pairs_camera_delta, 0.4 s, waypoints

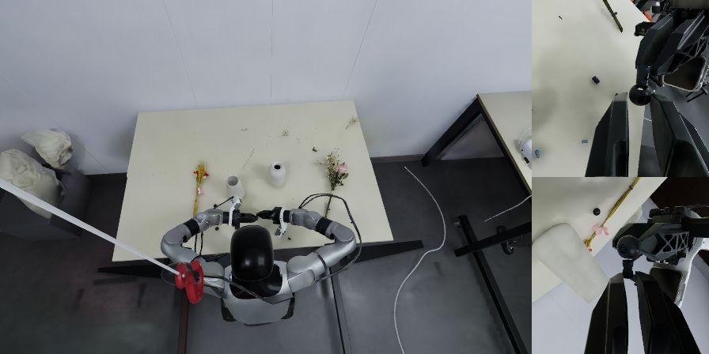R -24 148 1087, -92 -1 39, -38 26 -89, 6. L -44 167 1096, 96 6 28, 24 36 -90, 14. Camera 1160, 0 -46 -89

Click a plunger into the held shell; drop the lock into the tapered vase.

R: position x=-1 y=+4 z=+2 rotation rx=+0.1 ry=+0.0 rz=-0.5 grip=-6 | L: position x=+0 y=+0 z=+0 rotation rx=-0.1 ry=+0.0 rz=+0.1 grip=-14
